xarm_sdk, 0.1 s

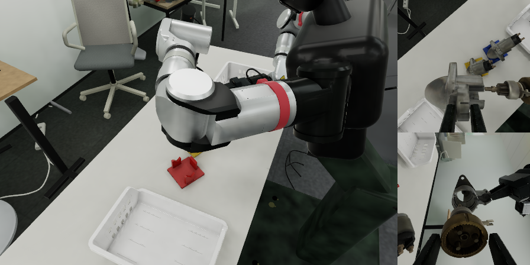R 300 -18 316, 67 75 -1, 1 0 100, 62. L 404 121 408, 29 -27 -92, -66 -75 1, 17. Camera 41 691 913, 31 -61 -73, -89 -45 0
right.set_servo_cartesian([300.3, -17.5, 316.5, 90.3, -0.1, 138.3])
right.set_gripper_position(588)
left.set_servo_cartesian([404.0, 120.9, 407.7, 179.3, -23.7, -41.2])
left.set_gripper_position(158)

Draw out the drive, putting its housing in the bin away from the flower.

right.set_servo_cartesian([300.4, -17.6, 316.6, 90.3, -0.1, 138.3])
right.set_gripper_position(197)
left.set_servo_cartesian([409.7, 134.9, 395.7, 177.5, -22.4, -39.1])
left.set_gripper_position(3)
